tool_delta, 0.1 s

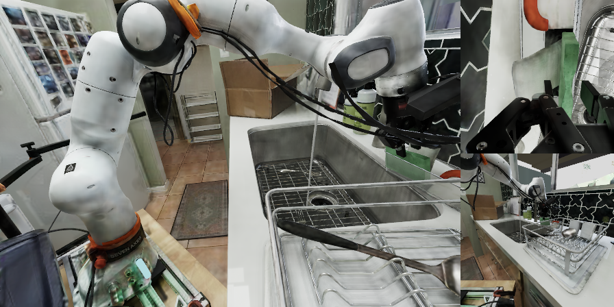R 423 278 491, 34 94 4, -92 34 -18, 37. Camera 626, -5 43 90, 99 12 0

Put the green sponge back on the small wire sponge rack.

R499508431499500500540
